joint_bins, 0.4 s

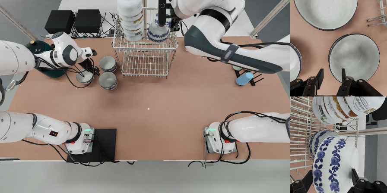R joints 13 -8 30 -104 -29 131 -36, 521 -109 544, 70 9 -71, 71 4 70, 76. L joints -19 -4 8 -143 -15 137 20, 439 419 160, -6 -18 -98, -32 -93 19, 40. Camera -55 18 936, 36 1 -93, -1 -100 -2

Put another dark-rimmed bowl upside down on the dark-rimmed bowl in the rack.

124 141 128 119 83 166 156 104 128 132 127 126 126 135 130 115
